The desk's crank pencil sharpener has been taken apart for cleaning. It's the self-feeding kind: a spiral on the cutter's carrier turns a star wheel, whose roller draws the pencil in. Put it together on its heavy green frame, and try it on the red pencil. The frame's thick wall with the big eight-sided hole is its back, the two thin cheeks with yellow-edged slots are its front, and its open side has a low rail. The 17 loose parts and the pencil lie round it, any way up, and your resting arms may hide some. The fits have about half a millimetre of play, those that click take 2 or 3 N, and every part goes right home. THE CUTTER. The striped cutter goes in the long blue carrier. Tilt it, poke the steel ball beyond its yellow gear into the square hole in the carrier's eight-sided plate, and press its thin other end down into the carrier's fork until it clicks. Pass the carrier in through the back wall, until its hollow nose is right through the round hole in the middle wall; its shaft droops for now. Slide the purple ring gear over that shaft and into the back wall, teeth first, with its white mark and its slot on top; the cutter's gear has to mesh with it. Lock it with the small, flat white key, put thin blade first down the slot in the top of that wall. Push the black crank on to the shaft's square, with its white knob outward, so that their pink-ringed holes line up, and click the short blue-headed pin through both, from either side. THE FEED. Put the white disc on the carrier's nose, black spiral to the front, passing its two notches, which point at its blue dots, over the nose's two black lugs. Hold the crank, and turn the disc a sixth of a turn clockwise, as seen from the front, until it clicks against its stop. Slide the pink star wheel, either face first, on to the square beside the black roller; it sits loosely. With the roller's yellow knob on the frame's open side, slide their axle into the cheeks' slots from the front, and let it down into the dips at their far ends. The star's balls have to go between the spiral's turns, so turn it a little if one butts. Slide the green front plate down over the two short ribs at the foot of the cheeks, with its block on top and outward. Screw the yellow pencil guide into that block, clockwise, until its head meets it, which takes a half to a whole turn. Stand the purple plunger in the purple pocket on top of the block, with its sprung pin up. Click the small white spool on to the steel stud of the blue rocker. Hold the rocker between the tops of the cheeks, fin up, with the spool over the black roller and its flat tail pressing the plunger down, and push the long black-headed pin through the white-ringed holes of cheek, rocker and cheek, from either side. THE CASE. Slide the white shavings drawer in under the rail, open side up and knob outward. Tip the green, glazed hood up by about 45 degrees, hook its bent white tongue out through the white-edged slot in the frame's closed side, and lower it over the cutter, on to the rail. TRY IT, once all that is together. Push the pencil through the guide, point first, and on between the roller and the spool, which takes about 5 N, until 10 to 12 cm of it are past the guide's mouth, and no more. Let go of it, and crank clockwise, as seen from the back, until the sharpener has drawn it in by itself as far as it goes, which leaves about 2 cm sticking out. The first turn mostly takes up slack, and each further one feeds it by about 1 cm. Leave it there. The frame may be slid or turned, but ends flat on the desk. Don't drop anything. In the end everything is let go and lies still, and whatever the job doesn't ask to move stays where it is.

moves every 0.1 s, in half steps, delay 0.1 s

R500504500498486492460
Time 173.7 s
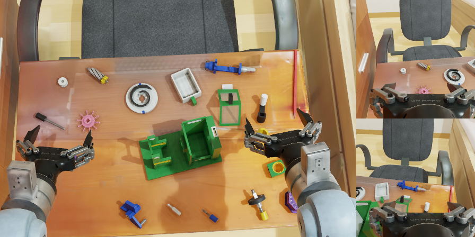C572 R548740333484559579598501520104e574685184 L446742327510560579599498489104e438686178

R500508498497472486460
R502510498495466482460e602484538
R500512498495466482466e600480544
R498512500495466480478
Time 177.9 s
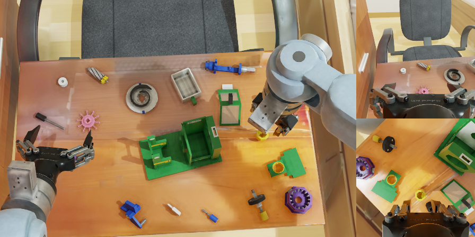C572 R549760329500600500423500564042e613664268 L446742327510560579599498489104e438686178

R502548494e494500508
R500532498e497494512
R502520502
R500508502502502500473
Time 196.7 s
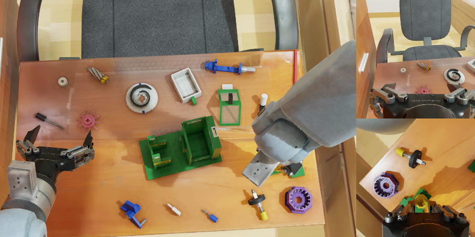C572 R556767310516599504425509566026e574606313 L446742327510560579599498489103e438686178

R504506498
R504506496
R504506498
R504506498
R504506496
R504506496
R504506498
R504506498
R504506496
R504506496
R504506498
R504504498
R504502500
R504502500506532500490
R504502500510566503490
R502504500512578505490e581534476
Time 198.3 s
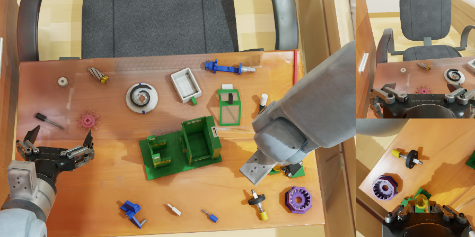C572 R557767310516599505437507577026e577607312 L446742327510560579599498489103e438686178

R500504498512578505490
R500504498512578505490
R500504498514578505490e543528480
R498504496512578505490e517514491
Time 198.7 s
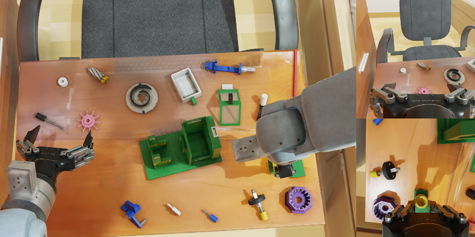C572 R557767311516599505490497599026e593615306 L446742327510560579599498489103e438686178

R500504496512576503490
R500504498512578505490
R500504496512578505490e531526480
R498504496512576505490e513514491
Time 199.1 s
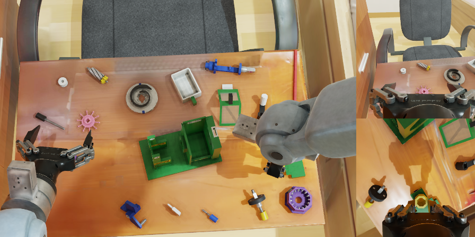C572 R557767311516599505546489588026e600620302 L446742327510560579599498489103e438686178

R500504496512576503490
R498504496512578505490
R498504496512578505490e519522483
R498504496508544502490e506510494
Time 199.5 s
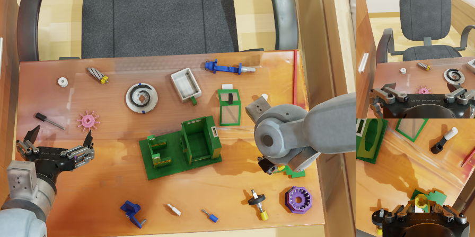C572 R557767311516599505587484547026e604624299 L446742327510560579599498489103e438686178

R500502496502510500490
R500502496
R500502496
R500502496
R500502496
R500502496
R500502496
R500502496
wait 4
R500502500
R500502502
R500502500504534502490
R500502500510568505490
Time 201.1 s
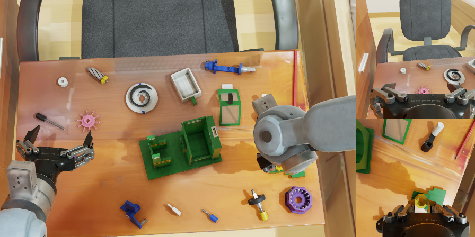C572 R557768311516599505592484537026e604625299 L446742327510560579599498489103e438686178

R500502500514578505490
R498504498512578505490
R490504493510576507490
R492504492512576505490
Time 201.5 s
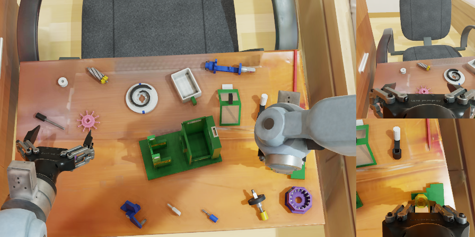C572 R558767312516599506596486476026e609630294 L446742327510560579599498489103e438686178

R493504490506544504490
R489504487500510504490e509518486
R489506487e504514492
R489506487
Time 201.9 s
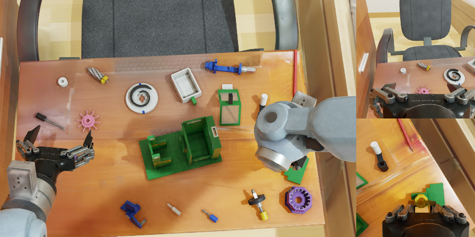C572 R558767313517598506586489451026e612634290 L446742327510560579599498489103e438686178

R489504487
R491504487
R491504487
R491504487
R491504487
R491504487
R491504487
R491504487
R491504487
R491504487496500502515
R491504487496500502515
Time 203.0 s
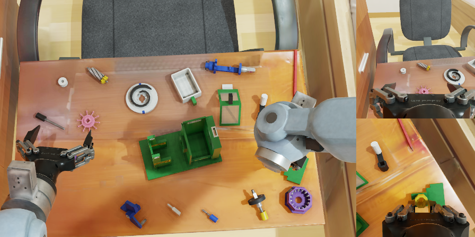C572 R558767312516598506586489451027e612634290 L446742327510560579599498489103e438686178

R494502494498498502512
R498498504
hold
hold
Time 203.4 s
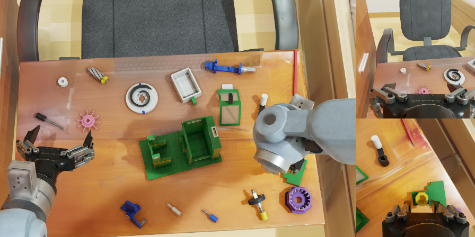C572 R557768311515599505587489452040e612635290 L446742327510560579599498489103e438686178

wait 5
R496482500
R494464498
R478446505504496502500
R467440510506492502500e513492491
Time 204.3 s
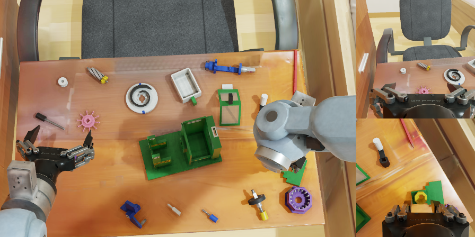C572 R556763311516599505587489452040e613633290 L446742327510560579599498489103e438686178

R440434527510480505494e502496500
R420432536512470507494
R409430543512464507500
R409428545514464507500
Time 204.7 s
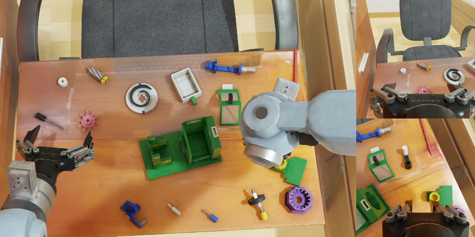C572 R545750317512598513594493465035e612630291 L446742327510560579599498489103e438686178

R420446542514468507500
R428464534510472507500
R438476531508474504500
R436482537510474505500
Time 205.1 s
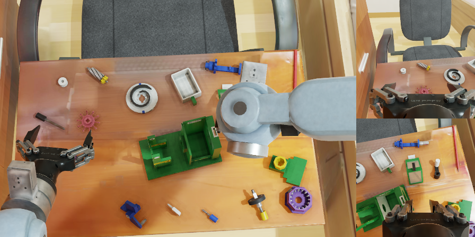C572 R530741324504597523599499486034e607626296 L446742327510560579599498489103e438686178

R434490538512474505500
R440496533510476505500
R442500531510476505500
R438502535510474505500
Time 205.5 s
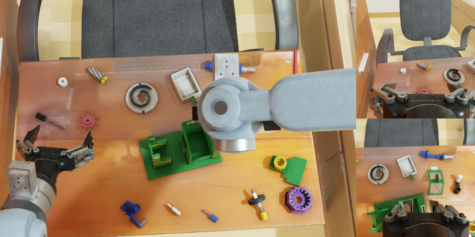C572 R519738330497596529600503503034e602625300 L446742327510560579599498489103e438686178

R442502531508476504500
R444500533510478505500
R440500537512476503500
R442502531510476503500
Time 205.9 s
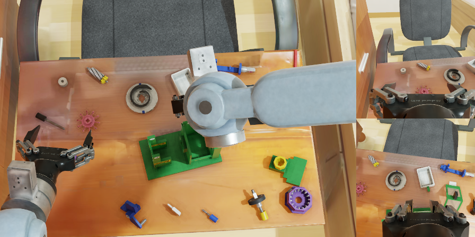C572 R506738338487593535597505522034e595626304 L446742327510560579599498489103e438686178

R442502533508476504500
R440504537510474505500
R444502535510478503500
R446510531508478502500
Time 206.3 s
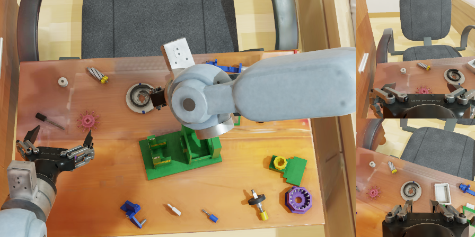C572 R493738344478590538591506540034e589626307 L446742327510560579599498489103e438686178

R440516535510474505500
R446518535510476505500
R450532529508480502500
R450542529508480502500
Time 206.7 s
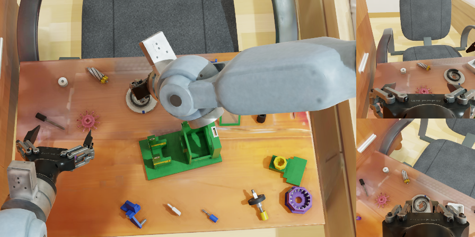C572 R483740350469587539584506554034e583627309 L446742327510560579599498489103e438686178

R448550527508478502500
R473534519504488500500
R473536519504488500500
R461544522506484502500
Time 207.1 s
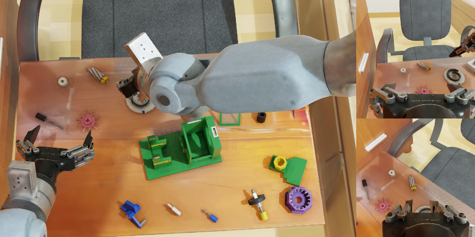C572 R474747355463584539576504565034e575631311 L446742327510560579599498489103e438686178

R457554522508482502500e462548494
R473538519506488502500e478542491
R479532515502492502500
R473526515504490502500
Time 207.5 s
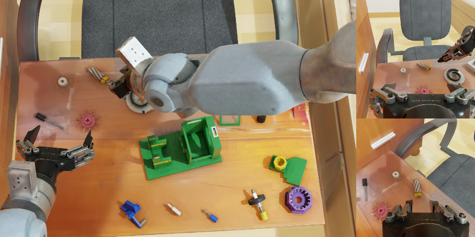C572 R466756359456582537568502574034e568638310 L446742327510560579599498489103e438686178

R475526513504492502500
R481524509502494500500
R485520509502494500500e491530489
R486516507502494502500e497532488
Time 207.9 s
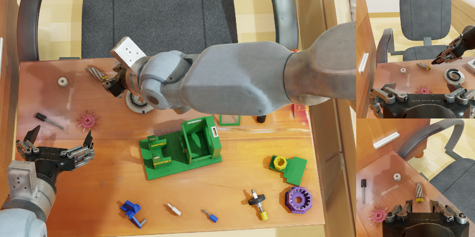C572 R462760361454581537563501578034e564641310 L446742327510560579599498489103e438686178

R490516503500498502500
R492512506502498500500
R484510503502494502500
R486512501502494502500e495522490
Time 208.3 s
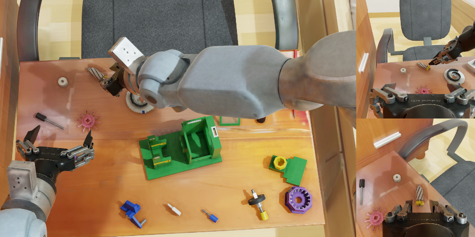C572 R460762362452580536561501579034e562645308 L446742327510560579599498489103e438686178

R496510504e501524490
R496506498
hold
hold
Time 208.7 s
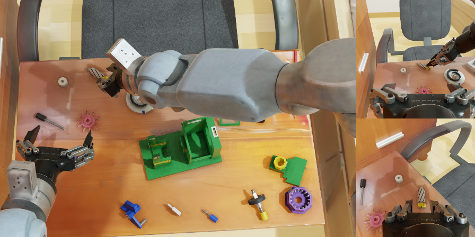C572 R458763363451579536560500580034e562648307 L446742327510560579599498489103e438686178

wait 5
R489518509
R477536519
R475540521
R483536521
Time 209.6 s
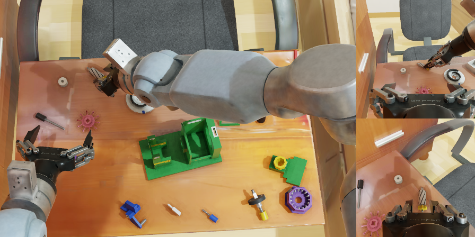C572 R455768364450579535559501581034e557651306 L446742327510560579599498489103e438686178

R493524520e477532483
R493516514e487528483
R496508506500504500475
R496502500500502500475
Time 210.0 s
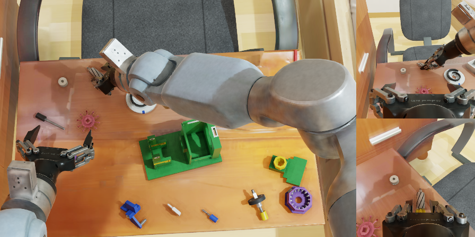C572 R454773367451579536560500580031e552656303 L446742327510560579599498489103e438686178

R496498498500500500482
R496498498500500500492
R496498498500500500492
R496498498500500500492
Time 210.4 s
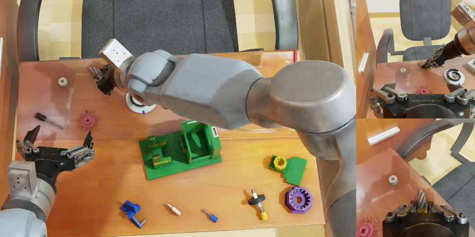C572 R454773368452579537560500580018e552656303 L446742327510560579599498489103e438686178

R496482498
R496464498
R498452502
R500452504
R498470502
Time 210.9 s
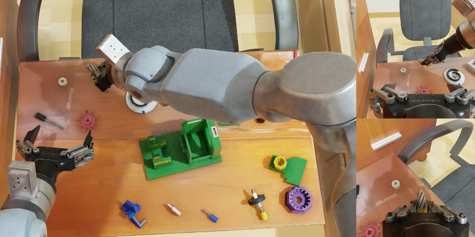C572 R453766367452580537560500580018e555654304 L446742327510560579599498489103e438686178

R500488502e512504497
Re508510494
R504502500
hold
